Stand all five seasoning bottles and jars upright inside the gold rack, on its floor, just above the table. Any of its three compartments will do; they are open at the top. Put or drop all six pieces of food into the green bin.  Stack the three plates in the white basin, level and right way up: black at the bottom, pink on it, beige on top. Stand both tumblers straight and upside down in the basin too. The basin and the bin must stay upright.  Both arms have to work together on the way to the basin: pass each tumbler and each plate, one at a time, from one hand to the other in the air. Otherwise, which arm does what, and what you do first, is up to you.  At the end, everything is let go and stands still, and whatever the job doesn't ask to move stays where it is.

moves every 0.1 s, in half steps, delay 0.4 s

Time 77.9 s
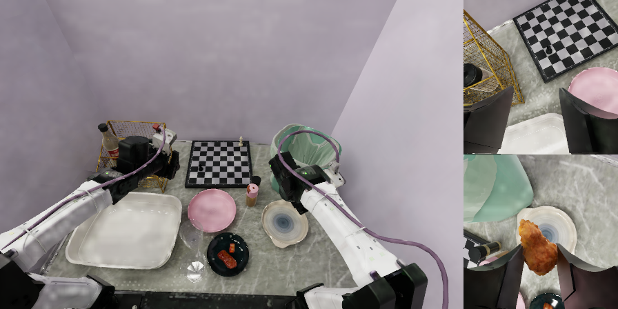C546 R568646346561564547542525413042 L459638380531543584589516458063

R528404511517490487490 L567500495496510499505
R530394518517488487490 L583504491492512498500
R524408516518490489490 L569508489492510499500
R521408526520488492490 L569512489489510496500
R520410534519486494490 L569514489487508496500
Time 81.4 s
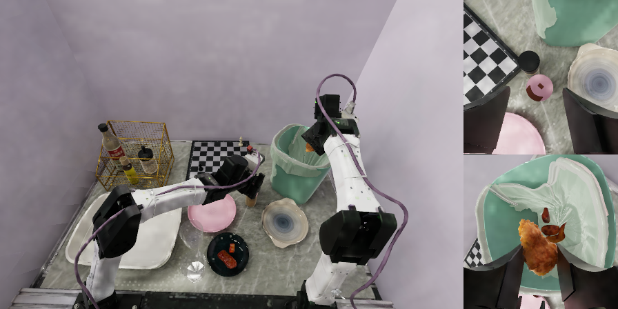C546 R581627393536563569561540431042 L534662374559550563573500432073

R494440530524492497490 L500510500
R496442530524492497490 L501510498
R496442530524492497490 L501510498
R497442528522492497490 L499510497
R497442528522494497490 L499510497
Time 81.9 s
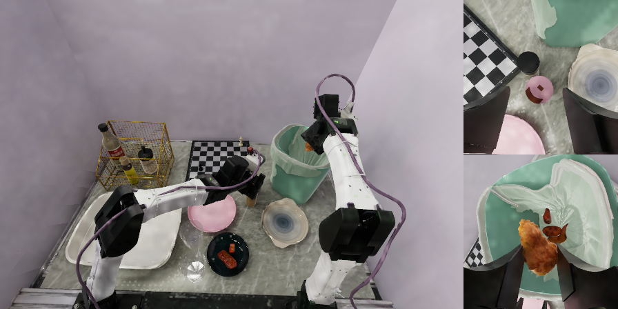C546 R581627394536563569561541432042 L534662375559549564573500432073

R495442528522494497490 L499510497
R496446526522494497490 L501510498
R496448526520494496490 L501510496
R496448526520494496490 L501510496
R496448526520494496490 L501508496
R496448526520494496490 L501506496
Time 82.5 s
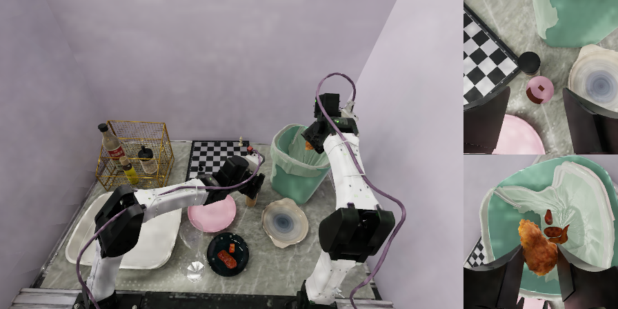C546 R581626394536562570561541432042 L534662375559550564574500432073

R496448524520494496490 L501506496
R497452522520494498490 L501506496
R496464518515494499490 L499508496
R496476513511496499490 L499508496
R496476511511496499490 L499508496
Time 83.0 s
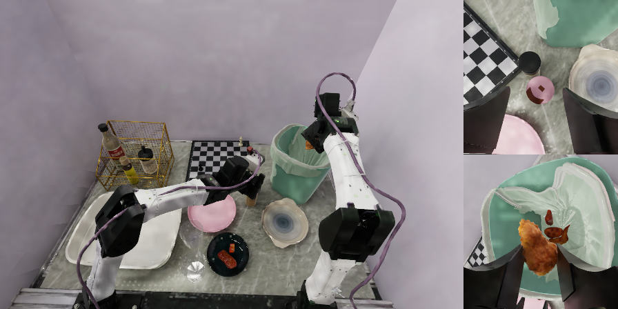C546 R581624395536560572562542434042 L534663375558550564574500433073

R496476511511496499490 L499508496
R497478510511496499490 L499508496
R497478510509496499490 L499508496
R497478510509496499490 L497506495
R496480507508496501490 L497506495
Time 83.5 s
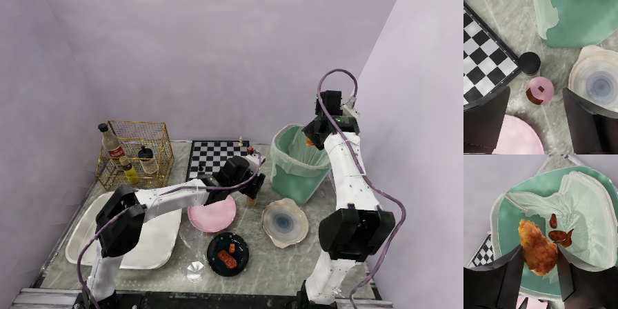C546 R581622396535558573562544435042 L534663375558550565574500433073

R496480507508498501490 L497506495
R496480507508498501490 L497504497
R498480508508498501490 L497504497
R498480508508498501490 L499504497
R498480508508498501490
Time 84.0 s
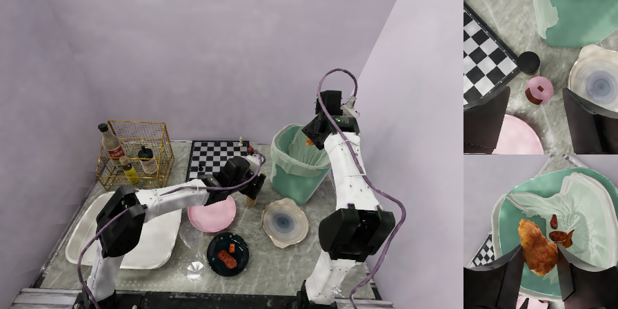C546 R581622397535558574563544436042 L534663375558550565574500433073

R496480507508498501490
R496480507508498501490
R496480507508498501490
R498482508508498501490
R498482508508498501490
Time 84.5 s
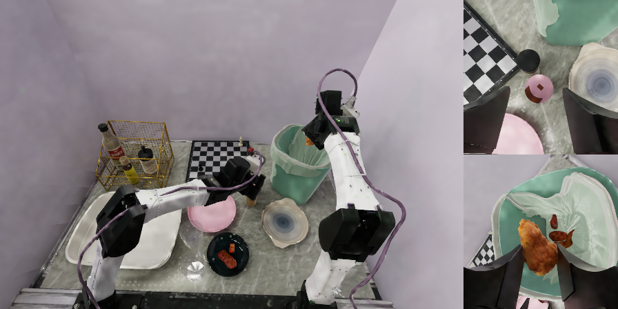C546 R581622397535557574563544436042 L534664375557551564575500433073

R498482506506498500490
R498484506506498500490
R499486504
R497490503
R497492501
R499492502
R499492502 L504530501
R497492501 L510558501498504499500
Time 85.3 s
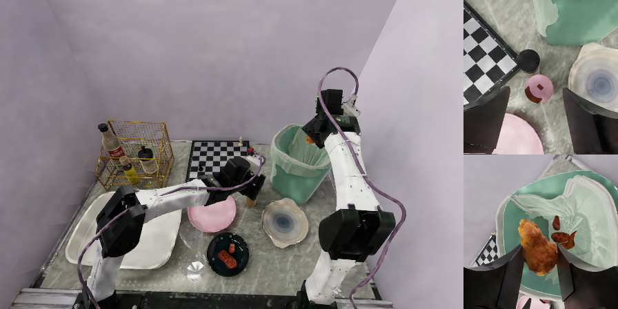C546 R581620397535556575563546437042 L534664375557551564575500433073

R499492502 L510560501
R499492502 L510566501
R499492502 L508558502
R499492502 L510540503
R499492502 L508534502
R499494502 L504528499
R500494500 L503524499
R501496498501500498530 L501520498501502498460
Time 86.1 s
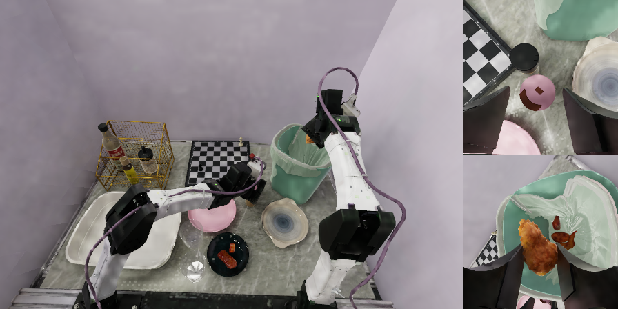C546 R581620397535556575563546437042 L536674376557552564575501433073

R499498497500500500530 L499518497500502500460
R499498497500500500529 L497516495498502499460
L496516494498502499460
L497516495498504499460
L496516494498502499460
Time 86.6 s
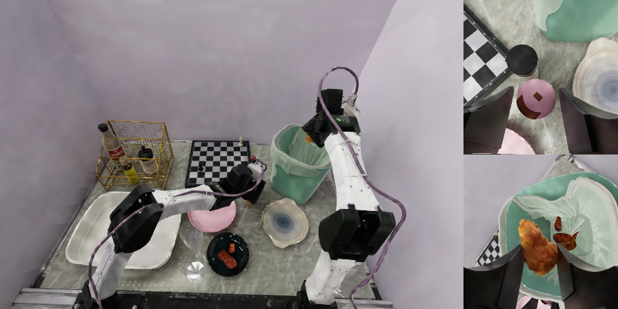C546 R581620398534555576563547438067 L537675377557551564575500433045

L496516494
R494494492 L494486494501502498490
R490488486 L494456492502502494490
R485484482497500501500 L492428491504502493490
R488482479 L492420491504502493490
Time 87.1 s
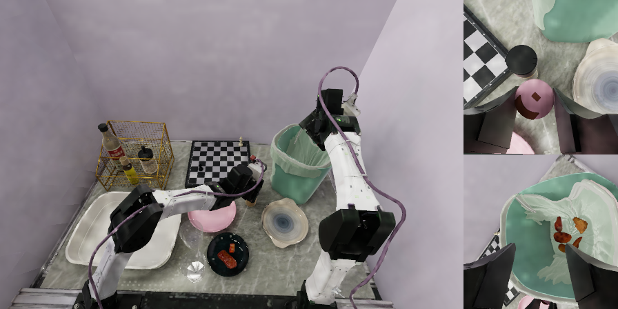C546 R581620398534555576563547438070 L537675377557551564575500433045

R485476476 L473398485504504493490
R483478474 L459376484504504493490
R484480472493502502500 L452362484507504492490
R480488464493502502500 L439362488508506490490
R477502455491504501500 L422382493507504492490
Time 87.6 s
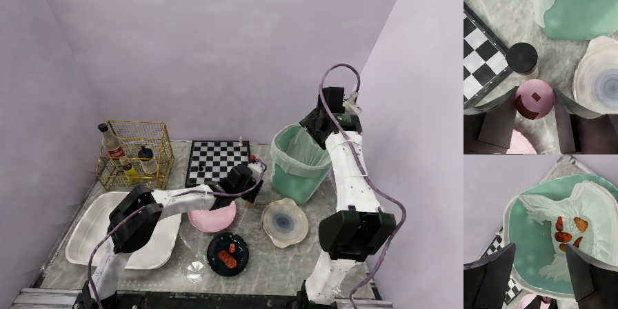C546 R580616397534554577563547439070 L536675376556553563575501433045

R474518450489504503500 L408408499505504497490
R481516449489506501500 L420436499
R481512448491506501500 L423440498502504501490
R481512448494508500500 L422438493501504498490
R474522445491508501500 L410434492501502498490
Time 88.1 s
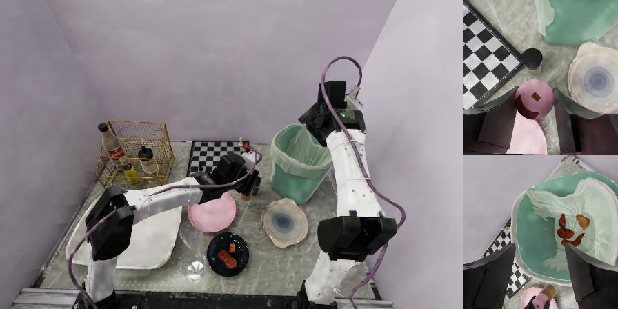C546 R576612394532554578565548441070 L527656374558550564574499433045

R480522453491508501500 L422434493
R481524456491508501500 L422430495503500497490
R481530454491510501500 L422434495
R477540448489510501500 L410440493500502500490
R481532456491510501500 L422450493
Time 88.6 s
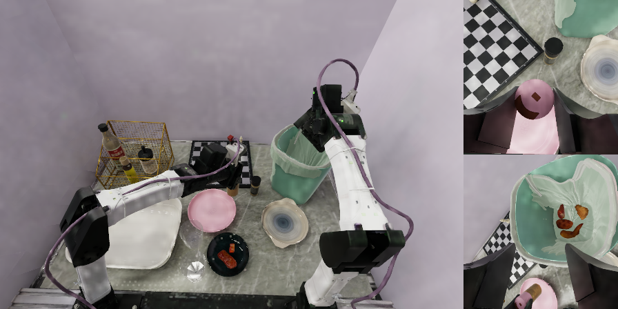C546 R570611386531554578565548441070 L513649375555553564576499435045

R483530455491510501495 L420448493501500498490
R483532455491512501495 L422448489501502498490
R477542448489510501500 L411448490500502500490
R481538454489510501500 L423452491
R484540453489512501500 L423448491503500499490
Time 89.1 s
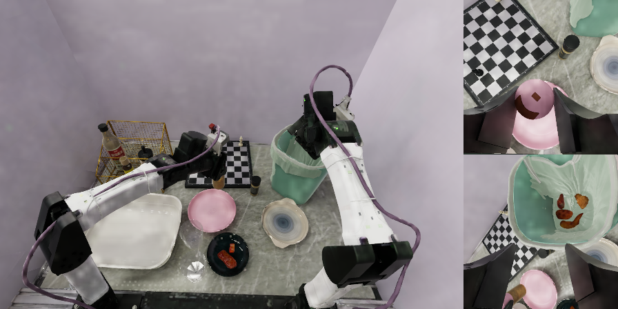C546 R565612381531555578564548440070 L501641377553553566578498438045

R484542453489514501500 L425444490
R478552446487512500500 L416440492503502499490
R483546455487512500500 L429440493505502497490
R488546454487512500500 L429430493508500496490
R488546454487514500500 L429428491509502497490
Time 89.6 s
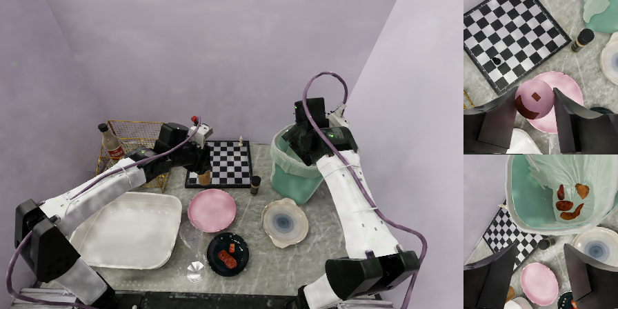C546 R559615375530557576563549439066 L487637378550557566581498441045

R480556445485512499500 L416426493508500496490
R487548451486512498500 L428432495509502497490
R487550451486512498500 L429432493509500497490
R489550450486514498500 L430436490509502497490
R483560444484512497500 L419436490508500496490
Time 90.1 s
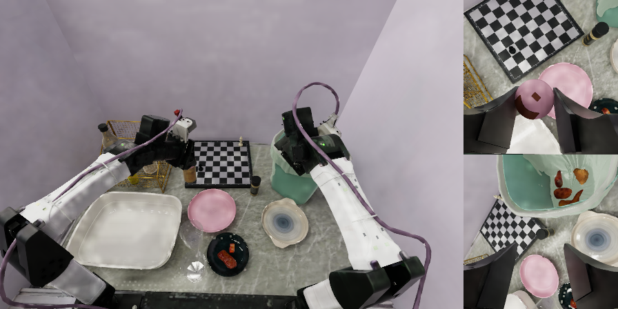C546 R552620368529560574561548437066 L472632380546559567584497445045

R489552450485512495500 L431440492509502497490
R491552451485512495500 L432438490511500497490
R489554450485512495500 L434438489511502497490
R485562444483510494500 L421436491509500499490
R492556449483510494500 L432440490511500499490
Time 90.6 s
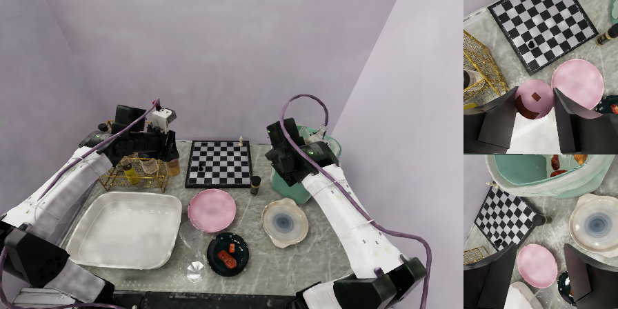C546 R545626362528564572559547435066 L456627383541559570587497452045

R493554449484510492495 L433444493511500499490
R493556449484510492495 L435458493507502498490
R485566443482508492500 L423458496507500498490
R493558449482508492500 L435462498507500498490
R495558450482508492500 L438472503506500500490
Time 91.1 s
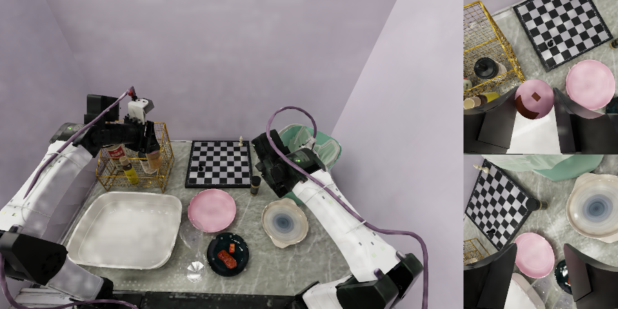C546 R538632356526568568558545432065 L442619385536558573590499457045

R493560449480508491500 L439482505503500499490
R485572443476504490500 L425482509503498499490
R492566449478504491500 L434482508
R490572448476504490500 L437482507506500500490
R486578447472502489500 L437484505506500500490
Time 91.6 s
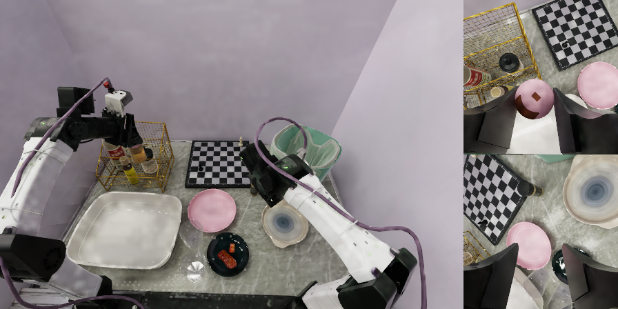C546 R532639350524573564557543430062 L428614386531556576593499462045

R475588441468500489500 L425486509507496498490
R483580448470500488500 L438486509507498498490
R486582447468500489500 L437496511507498498490
R487582443468500489500 L439504514509498499490
R481588437466498489500 L427508516509496499490
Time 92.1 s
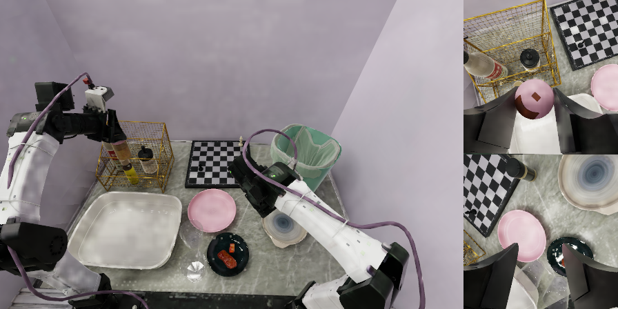C546 R525646343522577560559538429062 L412612389524556579596500471045

R487580443468498487500 L437504517511498499490
R486582445468498487500 L447526520511496499490
R486584447468498489500 L455544523511496499490
R479594443464496488500 L452558524513494500490
R487582449468496487500 L459532516515496501490
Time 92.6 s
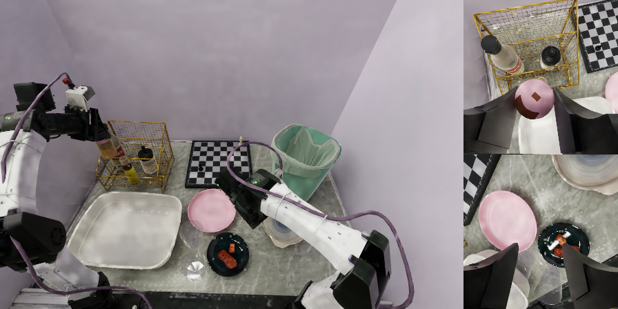C546 R518657336519584550562529427062 L397614392517556581598499480045

R490580453472496489500 L468518515520496502490
R498576455476498490500 L479510512522496505490
R500576456477498488500 L487520508520496502490
R501574458477498488500 L486514504518496504490
R504566463479500487500 L486496504520496504490
